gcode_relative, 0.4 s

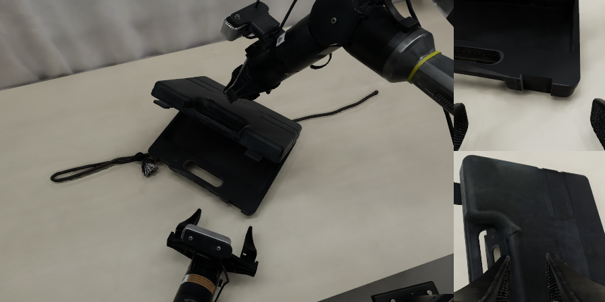R 421 -69 223, 31 48 -82, 60 -77 -22, 28. L 235 0 46, 77 -45 -46, -52 -86 -3, 99. Camera 80 27 656, 45 -10 -89, -22 -98 0

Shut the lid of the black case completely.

T1 G91 G1 X4.2 Y-15.6 Z-4.9 A4.7 B-1.9 C4.5 S27.7
T2 G91 G1 X0.0 Y0.0 Z0.0 A0.0 B0.0 C0.0 S99.2
